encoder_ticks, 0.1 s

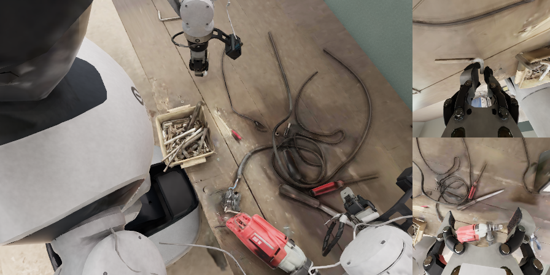R joints -46 -18 72 -114 -15 15 80, 460 -348 220, 55 14 -82, 26 -97 1, 120. L joints -48 -63 69 -115 -52 8 -32, 326 198 59, -5 -12 -99, -42 -90 13, 8. Camera 145 -233 775, 14 30 -94, 91 -42 0
1522,1840,2864,751,1875,2214,2955,120,1504,1328,2831,744,1453,2137,1685,8

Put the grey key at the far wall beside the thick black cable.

1522,1840,2864,751,1875,2214,2955,120,1544,1342,2819,759,1477,2148,1694,0
